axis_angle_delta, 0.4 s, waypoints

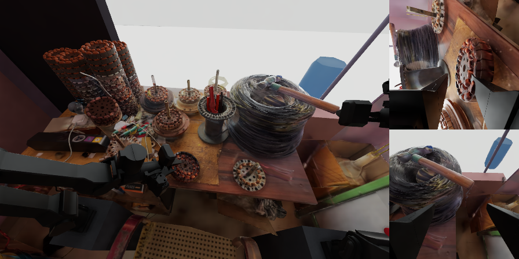R 310 -405 288, 76 -2 -64, 0 -100 3, 83. L 200 112 74, 49 -70 -51, -29 42 -86, 35. Camera -34 17 569, 64 7 -76, 11 -99 0

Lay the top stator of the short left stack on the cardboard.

right position: 0.0 0.0 0.0; rotation: 0.15 0.98 -0.10 0.1; gripper: 8.5
left position: -0.1 0.1 -2.5; rotation: 0.83 0.56 0.00 8.8; gripper: 6.7
